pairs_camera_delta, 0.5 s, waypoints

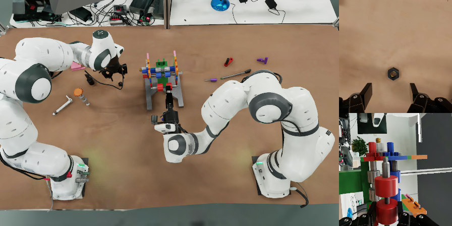R -6 -118 1055, -10 -99 14, 3 -14 -99, 38. L -307 -208 1279, 1 40 92, 96 -26 11, 60. Camera 1172, 0 -39 -92

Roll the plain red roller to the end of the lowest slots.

R: position x=-2 y=-1 z=+4 rotation rx=-0.2 ry=+0.9 rz=+0.0 grip=-37 | L: rotation rx=+0.1 ry=+0.0 rz=+0.0 grip=+1
